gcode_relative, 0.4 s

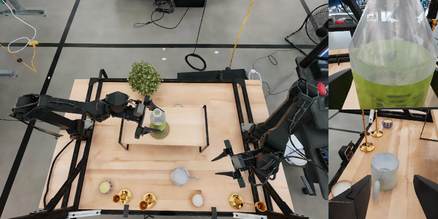R -175 -201 198, -18 88 -43, 98 22 3, 45. L -4 32 269, -17 -97 -18, -99 17 1, 79. Camera -253 8 928, 42 1 -91, 1 -100 0

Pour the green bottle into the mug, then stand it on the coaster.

T1 G91 G1 X0.0 Y0.0 Z0.0 A0.0 B0.0 C0.0 S46.2
T2 G91 G1 X1.0 Y11.9 Z3.0 A0.0 B0.0 C0.0 S79.3
